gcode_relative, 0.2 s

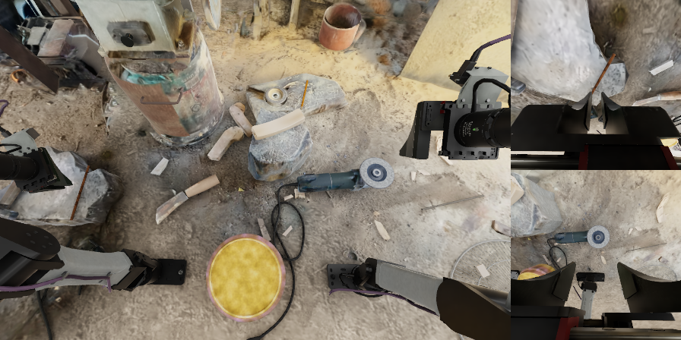R 272 -351 293, 46 2 -89, 2 -100 -1, 87. L 231 555 121, 27 8 -96, 44 -90 5, 19. Camera 66 -3 704, 35 2 -94, 3 -100 -1

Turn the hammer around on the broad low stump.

T2 G91 G1 X-0.3 Y7.9 Z4.7 A-0.1 B-1.0 C7.8 S19.6
